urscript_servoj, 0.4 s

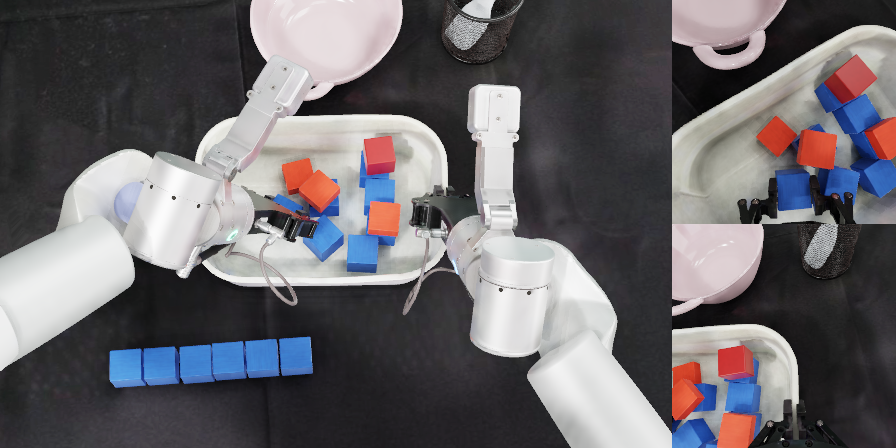R joints 17 17 -29 -99 67 45 -55, 505 -114 64, 65 8 -76, -4 -99 -14, 4. L joints -73 29 99 -79 -101 38 21, 507 55 43, 34 -34 -88, -54 -83 11, 30. Camera 91 22 1110, 35 -2 -94, -6 -100 0
servoj([0.2926, 0.2983, -0.5147, -1.7342, 1.1609, 0.7796, -0.9512]) # right
rq_move(241) # right
servoj([-1.2751, 0.5070, 1.7291, -1.3794, -1.7573, 0.6602, 0.3609]) # left
rq_move(148) # left

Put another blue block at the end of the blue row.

rq_move(255) # right
servoj([-1.3630, 0.5723, 1.6342, -1.5122, -1.8763, 0.7785, 0.4803]) # left
rq_move(255) # left
